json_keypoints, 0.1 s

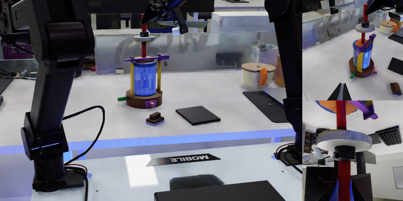R 415 16 270, 42 66 -63, -82 57 5, 14. L 286 240 250, 66 -72 -22, -74 -68 1, 0. Camera -726 238 437, 92 -19 -35, -20 -98 1
{"right": {"points": [364.3, -62.2, 345.4, 428.4, 6.8, 269.3, 400.7, 26.1, 270.9]}, "left": {"points": [207.6, 326.5, 275.7, 279.1, 233.2, 249.6, 293.9, 246.7, 249.4]}}

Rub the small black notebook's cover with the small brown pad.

{"right": {"points": [364.8, -64.2, 352.1, 428.0, 8.6, 279.9, 411.8, 20.3, 280.2]}, "left": {"points": [207.5, 326.5, 276.1, 279.2, 233.3, 250.0, 293.9, 246.8, 249.9]}}
